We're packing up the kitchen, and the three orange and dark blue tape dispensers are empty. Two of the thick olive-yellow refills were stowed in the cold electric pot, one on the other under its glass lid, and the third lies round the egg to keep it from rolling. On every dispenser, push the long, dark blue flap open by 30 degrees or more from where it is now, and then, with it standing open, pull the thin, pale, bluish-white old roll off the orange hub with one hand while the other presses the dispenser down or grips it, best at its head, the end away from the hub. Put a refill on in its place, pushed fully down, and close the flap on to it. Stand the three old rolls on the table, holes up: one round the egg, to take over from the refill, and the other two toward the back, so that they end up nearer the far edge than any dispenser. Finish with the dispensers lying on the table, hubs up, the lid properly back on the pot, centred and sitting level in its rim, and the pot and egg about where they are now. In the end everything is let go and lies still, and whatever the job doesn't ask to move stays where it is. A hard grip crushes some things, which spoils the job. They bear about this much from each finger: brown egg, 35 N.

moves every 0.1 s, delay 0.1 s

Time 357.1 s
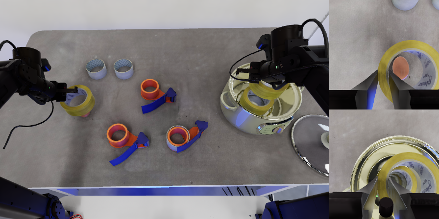C559 R575625355506583556600499491018 L412646348499593537600500502018

R466498503499493501490
R464499503499493501490
R464499503499493500490
R465499504499493500490
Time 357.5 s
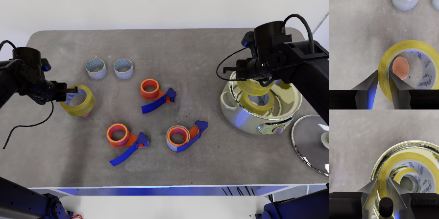C559 R562623356500583556600500499018 L412646348499593538600500502018

R465499504499493500490
R465500503499493500490
R464501503499493499490
R465502503499493499490
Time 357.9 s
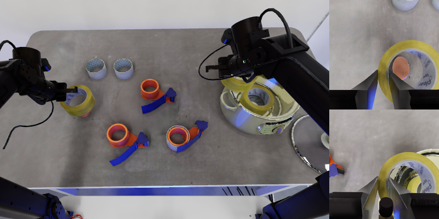C559 R549622358495583556600500509018 L412646348499593538600500502018

R465504503499493499490
R465506503500493500490
R464508503500492500490
R464509504500492500490
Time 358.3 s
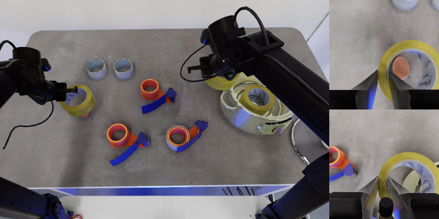C559 R535623359490583555598500519018 L412646348499593538600500502018

R464511505500492500490
R465513505500492500490
R465514504500492500490
R464514504500492500490
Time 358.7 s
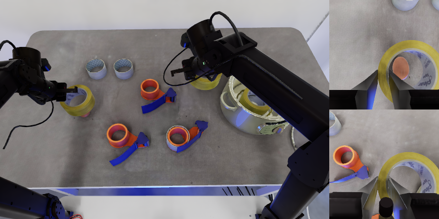C559 R522627361485583553596500527018 L412646348499593538600500502018

R464515504500492500490 L511500494500504500490
R464516504500491500490 L522500488500508500490
R464516504500491500490 L532501482499512500490
R464515503500491501490 L534503480498513500490
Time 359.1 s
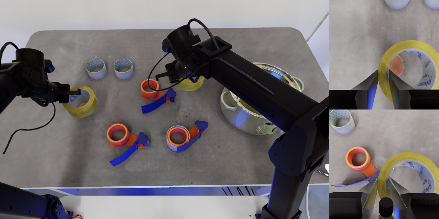C559 R509632363480583552593499536018 L417645346501592539600500496018

R464515503500491501490 L534503479498513500490
R464516503500491500490 L533504478499513500490
R463516503500491500490 L533504478499513500490
R463517502499491500490 L534503479499513500490
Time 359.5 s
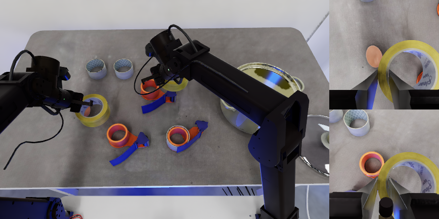C559 R497637365475583550589500545018 L430645338508592538598500479018

R466516501499491500490 L531502480499512500490
R472515500499492499490 L526503482498510500490
R478513499499494499490 L520504485498508501490
R487509499499496500490 L512504490498505501490
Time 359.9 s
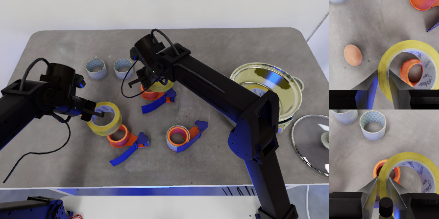C559 R485642367471583548585500553018 L441645332514592536593500464018

R489509499499496500490 L509503491499504501490
R488508500499496500490 L508503491499504501490
R487509499499496499490 L509503491499504501490
R488509497498496499490 L507503493499503501490
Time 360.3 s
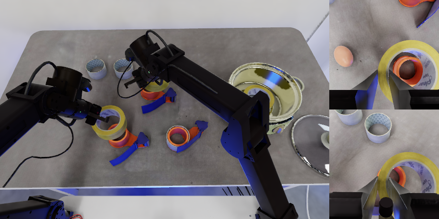C559 R481643368469583547584500555018 L445645329516592535591500458018

R490509497498496499490 L506503493
R491509498499497500490 L505503493499502501490
R491509498499497500490 L505503494499502501490
R490508498499496500490 L505503494498502501490
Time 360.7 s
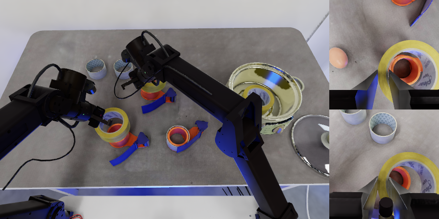C559 R478645368469583546582500557018 L448645328518592535589500455018

R492506498499497500490 L503503495
R495506497 L500503496
R497506498 L499503498
R497506498 L499503498
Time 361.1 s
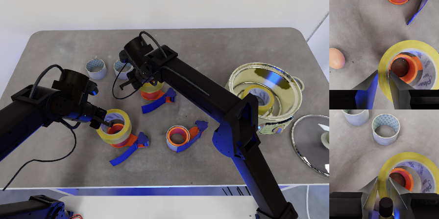C559 R477645368467583546581500558018 L449645327518592534588500453018

R498506498 L499502498
R498505498 L499502498
R498504498 L499503498
R498503498 L499502499
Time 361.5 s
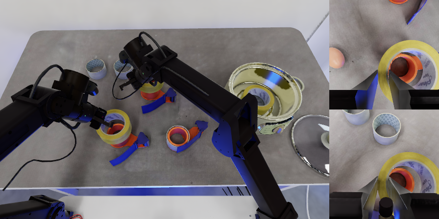C559 R476646368467583545581500558018 L449645327518592534588500453018

R499501499
hold
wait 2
R500506501 L500506499
R499512502 L501512498
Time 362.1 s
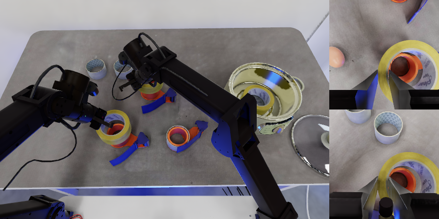C559 R476647367467583544581500559018 L449646326517593533588500453018

R499515501 L501514500
R500515501 L501513502
R500514501 L501512504
R500511502 L501512503
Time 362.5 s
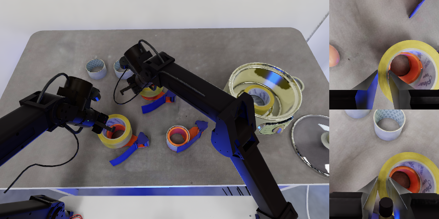C559 R476652367468584544581500559018 L449651326517593533588500453018

R500505502 L500510501
R500505502 L500507502
R500506501 L501506502
R500507501 L501507502
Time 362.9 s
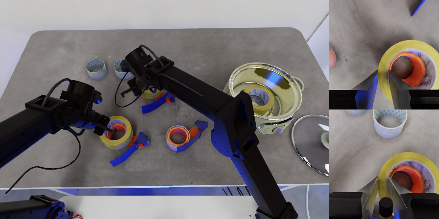C559 R476656367467584544581500559018 L449655326517593532589500454018

R500506501 L501507502
R500506501 L500507502
R501507501 L500507502
R501505501 L501505502
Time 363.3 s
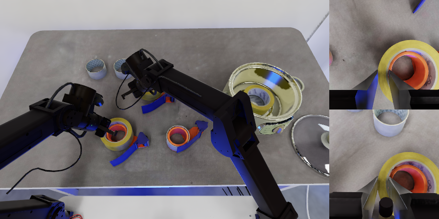C559 R476658367467584544581500559018 L449658325517593532589500454018

R500502501 L500502502
L500499502
L500499502
L500499502
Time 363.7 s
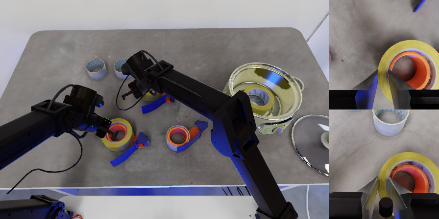C559 R476659367467583544581500559018 L449659326517593533589500453018

L500499502
hold
hold
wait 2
R501499501500500500514 L500500500501500500514
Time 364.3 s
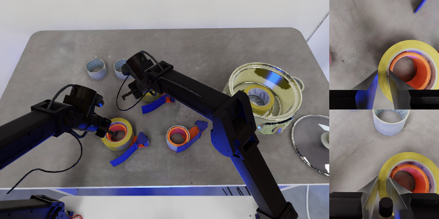C559 R476659367467583544581500559018 L449659326517593533589500454018

R501499501500500500510 L501499500501500500510
R500499500500500500508 L500500500500500500508
L499502497
R501493498 L499494497
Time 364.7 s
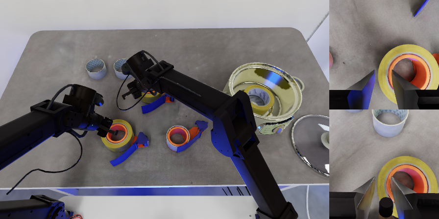C559 R476659368467583545581500559027 L450658327518592535589500454028

R501485498 L499486498
R509489504500500499540 L509488495500500500540
R518497508499500499540 L518496490499500500540
R524504512499500499540 L522501487499500501540
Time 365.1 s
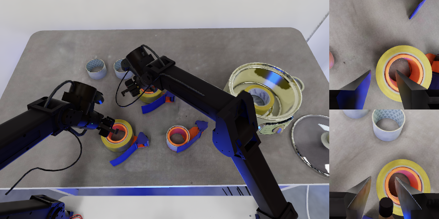C559 R477654369467582546581500559051 L452655325519592534588499453050

R525506513498500499529 L521502488500499501530
R515509508499499500517 L513507492500498501517
R507513502499498500506 L506511496500498501506
R501516499 L501514500
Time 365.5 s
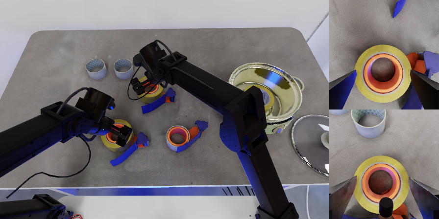C559 R486656374468583546582499558089 L460656321519593533588499453089

R499516499 L500515501
R499512499 L499509501
R499510498 L498504501
R500498497 L498492499
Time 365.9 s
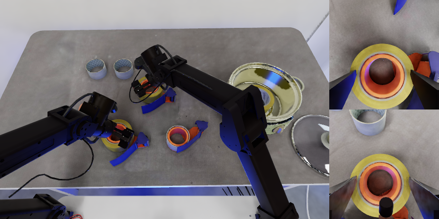C559 R486659374468582546581499559089 L460660321518592534588499453089

R500487497 L498482499
R501487489498499500460 L500482492500500501460
R502491482498499500460 L502489484500500501460
R502498472498499500460 L504497474499499501460
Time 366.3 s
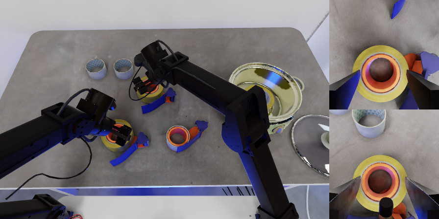C559 R486654373468583546581499559066 L461654320519592534588499453067

R502501467499500500460 L505500469499499502460
R502500465499501501460 L505501466499499502460
R502499466500501501471 L505500466500498502471
R503500467500501501490 L504500467500497501489
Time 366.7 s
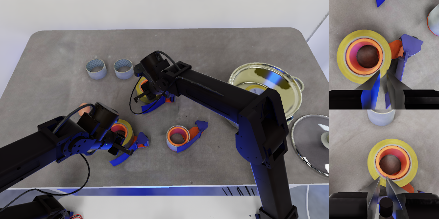C559 R487653360467583545580499560005 L464653308520592533587499451006

R503501466 L504500468
R503503470 L503503472
R503505475 L501505476
R501514486 L498514487500498502500
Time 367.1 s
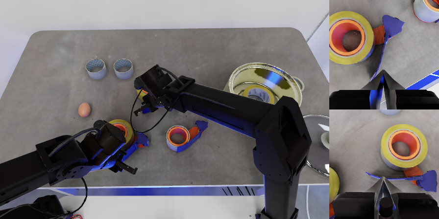C559 R488653348467583545580499560000 L468653296520592533588498452000

R499522495 L495521497
R493518509 L488516510
R488512518 L482507520
R488505523 L482502522
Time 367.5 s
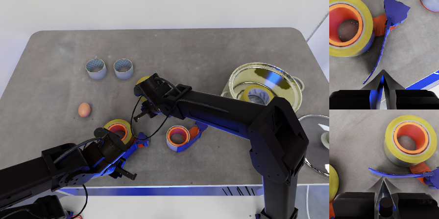C559 R486659348467583545580499560000 L465659295518593532589499454000

R490504521 L485502520
R493506517 L488501518
R495506515 L489500517
R498505508 L494499511
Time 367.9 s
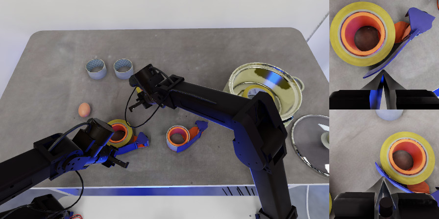C559 R482659357467582547581499559000 L459660303518593532589499455000

R500505502 L499499505
R503493498 L500490500
R505481496 L500480499
R515475494 L494474495501500501540
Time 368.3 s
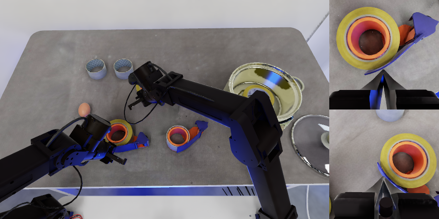C559 R482658357467583545581500559000 L458658304518593533589499454000

R524476494 L487475491501500501540
R525480494 L484476490500500502540
R520482494498499498500 L486476492499500502540
R510491493497499499500 L491486495499500502540
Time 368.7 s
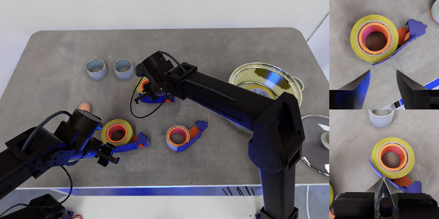C559 R490645357467582547581499558000 L454646302518592534589500454058

R503500495 L495496497499501501532
R501504497 L498500498499501501516
R500503498 L499500499500501501505
R500503498
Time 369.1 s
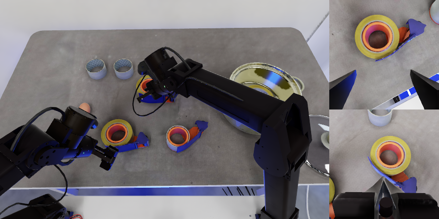C559 R491644356468583546581499559000 L453645302518592534589499454089

R500503498
R500502498
hold
hold
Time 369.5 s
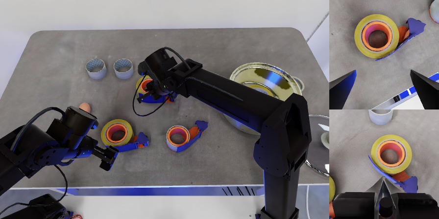C559 R491645355467583545581500559000 L453645301518593533588500453089

hold
L510500505500503500500
L521501509501507500500
R510502494504494498500 L530501514501510499500
R520502488509488496500 L533500516501511499500
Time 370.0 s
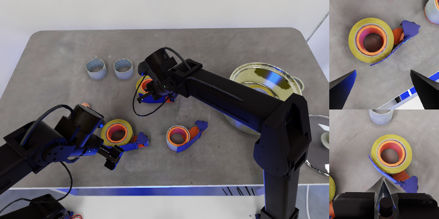C559 R492645355467583545580499560000 L458646303519593531585500448089

R526500486512484496500 L535499516502512498500
R525497486514482496500 L535500514501513498500
R525498486515481496500 L535501514501513498500
R525498485515481495500 L536501514501513499500
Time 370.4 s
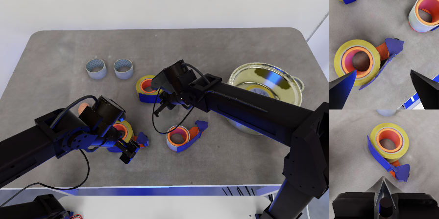C559 R502647348464580548567486573000 L471646309524593529576500435089

R525498485515480495500 L536500514501513499500
R524498485515480495500 L535501514501513498500
R524499485514480496500 L535501514500513498500
R524499484514481496500 L536501513500514499500
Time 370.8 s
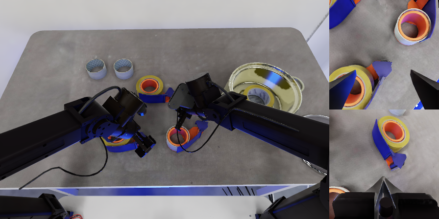C559 R513647342457574551546469583000 L483647314529592526565501424089

R524499483514480495500 L536501513500514499500
R524499483514480495500 L535503512500514499500
R524499483514480495500 L534503512500513499500
R524500482514480495500 L534503512500513499500
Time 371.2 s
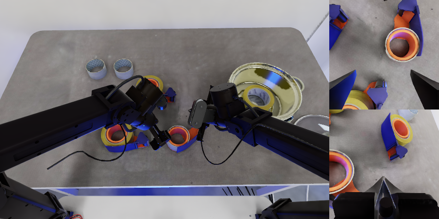C559 R525648334449569552521452585000 L498647321534592520550501413089

R514499488510486497500 L521502506499509499500
R512500488509487497500 L518503504499508499500
R514500488508488497500 L520503506499508499500
R515501487508488497500 L522504506499508499500
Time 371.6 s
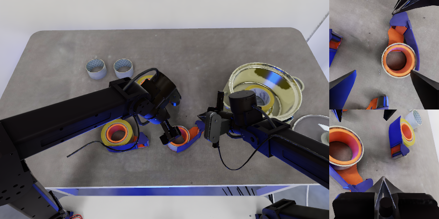C559 R530648331445566551506442581000 L506647324536591518541501409089

R508501490505491499500 L513503502498506500500
R507501490504492499500 L511503501498505500500
R507500491503493499500 L511503502498505500500
R507501490503493499500 L511504501499504500500
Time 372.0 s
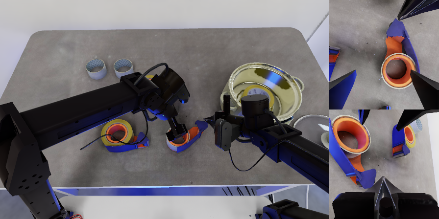C559 R535648328441564550497436577000 L511648326538591515534501406089

R506502490503494499500 L510504500499504500500
R505502491502495499500 L509503501498504500500
R505501492502495499500 L508503501498503500500
R505502492502495499500 L508504501498503499500
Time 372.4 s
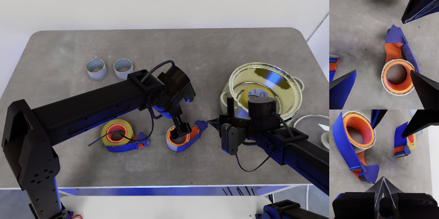C559 R538648326440563549491433574000 L515648327538591514530502405089

R505502492502495500500 L507504501498503499500
R502502493500496500500 L505504499
R499501495 L503503498
R499501496 L502503498
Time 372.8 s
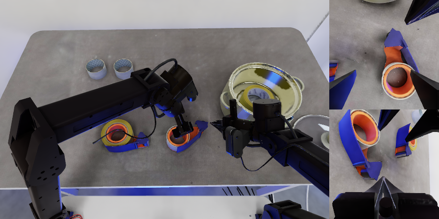C559 R539649325438563548487432572000 L516648328539591513528501404089

R499499497 L502503498
R499498497 L501504498
R498498497 L501504498
R499499498 L501503499
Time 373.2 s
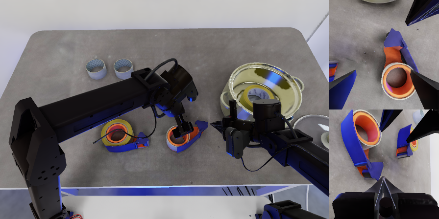C559 R539649324438563547486432572000 L517648327539591512528500404089

L501502500
hold
hold
hold
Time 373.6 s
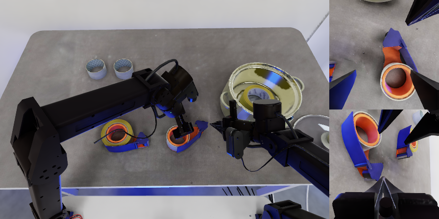C559 R539649324438563547486432572000 L517649327539591511527500404089

hold
R494507504 L506506505500499500500
R489514508 L513513509500498500500
R489517510 L516518511500497501500
R491517511 L517519511501496500500
R496514507 L511519508501497500500
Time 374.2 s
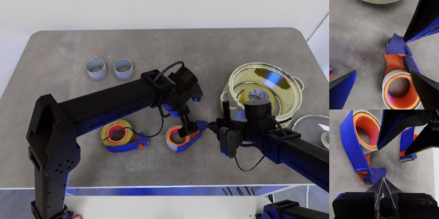C559 R535654326437563545485433573000 L521654330539592511529499404089

R500513502 L505520506
R504512499 L501513495
R505512497 L500507485
R505510497 L504501478
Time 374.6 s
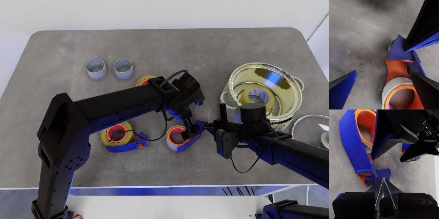C559 R534657327436561547486431572000 L523661330538592511530499405089

R505509497 L507496477
R505508498499502498500 L509498477
R505508498498502498500 L509499479
R505508498498502498500 L497503492
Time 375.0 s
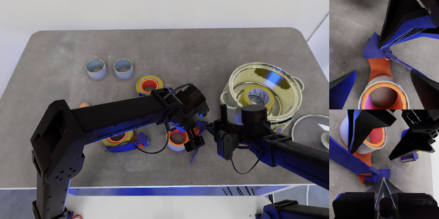C559 R534657327435559548487430570000 L526661320538592511529499404089

R504508498498502497500 L484506503
R504507498498502498500 L486504507
R504507498498502498500 L487503504
R504507498498502498500 L489503498
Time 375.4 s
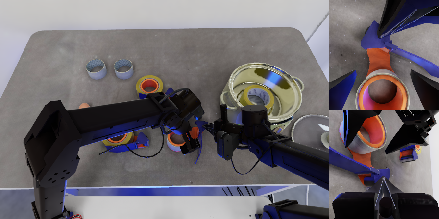C559 R534657327435559548487429570000 L522663320538592512531499405089

R504507498498502498500 L487503497
R504506498498502498500 L490502499
R504507498497502498500 L492501499
R504507498497502498500 L493501499
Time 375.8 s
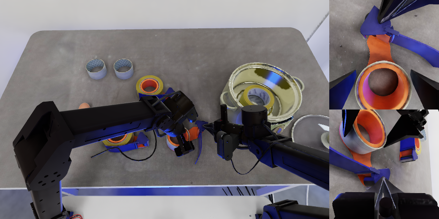C559 R534657327435559548487429569000 L517664319538592512531499405089

R504506498497502498500 L493501499
R504506498497502498500 L493501499
R504506498497502498500 L493501498
R504507498497502498500 L496500499
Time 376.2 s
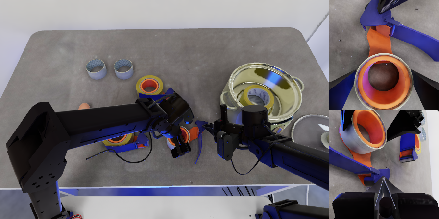C559 R534657327435559548487429569000 L514665318538592512531499405089

R504507498497502498500 L498499500501499499460
R504506498497502498500 L500498500501499499460
R504506498497502498500 L500498500501499500460
R504507498497502498500 L500498501501500500460
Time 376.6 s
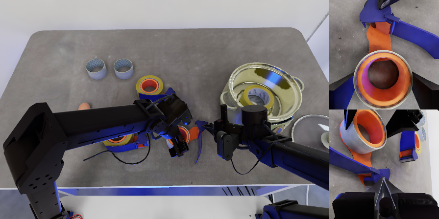C559 R534657327435559548487429569000 L514666318538592512531500405079

R504506498498502498500 L499498501501500500460
R504506498498502498500 L499498501
R504506498497502498500
R504506498497502498500
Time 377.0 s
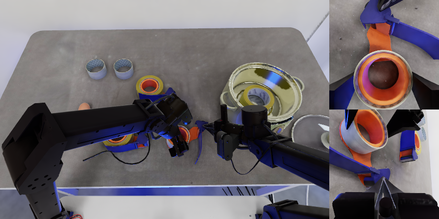C559 R534657327435559548487429569000 L514665318539591513531500405078

R504506498497502498500
R503506498498502498500
R503506498498502498500
R504506499498501498500
R504506499498501498500
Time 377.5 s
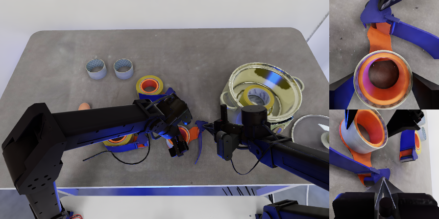C559 R534657327435559549488429569000 L514665318539591513531500405078

R503506498498501498500
R503506498498501498500
R503506498498501498500
R503506498498501498500
R503506498498501498500
R503506498498501498500 L500491500
R503506498498501498500 L500481500
R503506498498501498500 L500473500
